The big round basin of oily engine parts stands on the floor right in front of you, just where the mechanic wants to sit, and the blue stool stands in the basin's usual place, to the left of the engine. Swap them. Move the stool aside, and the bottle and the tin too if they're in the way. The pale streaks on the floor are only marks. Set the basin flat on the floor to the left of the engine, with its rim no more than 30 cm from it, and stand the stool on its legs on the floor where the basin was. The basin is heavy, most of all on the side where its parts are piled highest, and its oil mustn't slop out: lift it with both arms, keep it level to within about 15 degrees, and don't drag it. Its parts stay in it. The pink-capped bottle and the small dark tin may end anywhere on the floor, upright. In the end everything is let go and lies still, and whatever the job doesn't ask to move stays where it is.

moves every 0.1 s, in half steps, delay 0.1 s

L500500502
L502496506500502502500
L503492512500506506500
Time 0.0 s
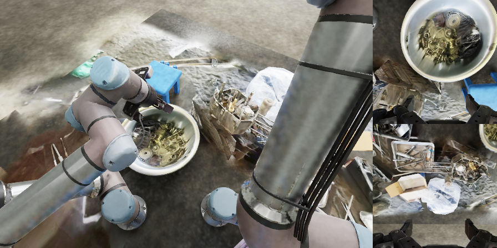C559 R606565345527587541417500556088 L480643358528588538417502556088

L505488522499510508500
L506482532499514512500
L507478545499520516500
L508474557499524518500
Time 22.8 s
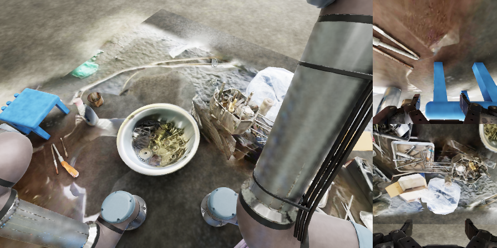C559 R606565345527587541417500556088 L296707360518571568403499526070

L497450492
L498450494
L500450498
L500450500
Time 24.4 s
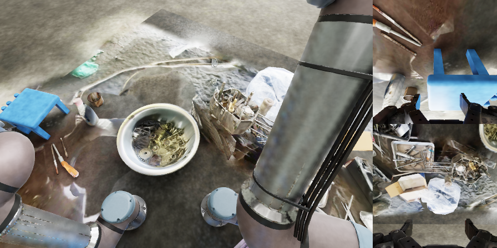C559 R606565345527587541417500556088 L296688360517571568403499526070

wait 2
L517502513496502496500
L563502542493504489500
L633504581483506479500
L717508615474510470500
L694510597476508472500
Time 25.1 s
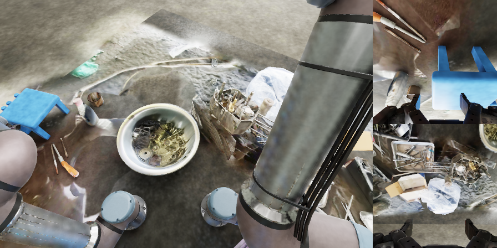C559 R606565345527587541417500556088 L302687365521572566404504527070

L758514605466510468500
L698512573474508476500
L762518572464510472500
L703516550471508480500
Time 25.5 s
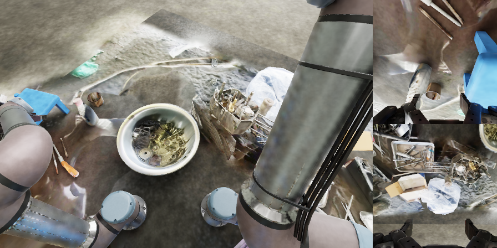C559 R606565345527587541417500556088 L329688377533576556406519529070

L768524540460510475500
L707520524467508482500
L762530507457508481500
L701524497467506488500
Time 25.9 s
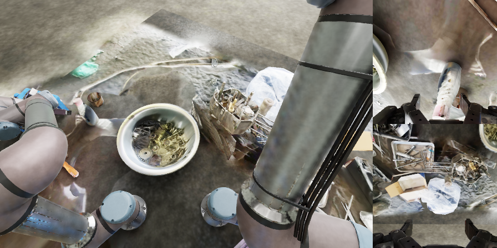C559 R606565345527587541417500556088 L357690383542580543410532529070

L742532476457508487500
L758540453453508491500
L708534454460508493500
L704538439458508495500
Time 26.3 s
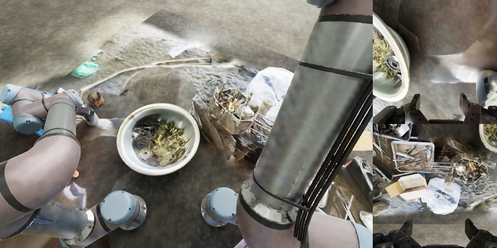C559 R606565345527587541417500556088 L385694382548583528413541526070

L675536433464506498500
L642532439470506500500
L599524455478504501500
L560516470486502501500
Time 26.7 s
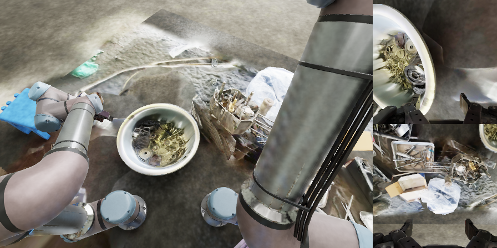C559 R606565345527587541417500556088 L407697375550586514414546522070

L531510482492502501500
L515506489
L506504494
L504504496
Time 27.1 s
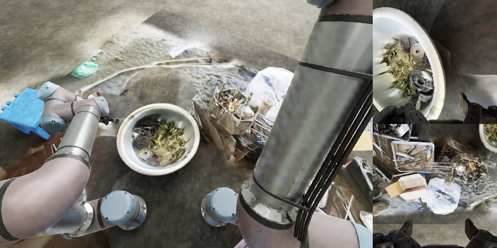C559 R606565345527587541417500556088 L412699372549586510414547521070

L502502498
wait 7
R498504504
R491514513500498502500
R478530529500496506500
R463550548501492510500
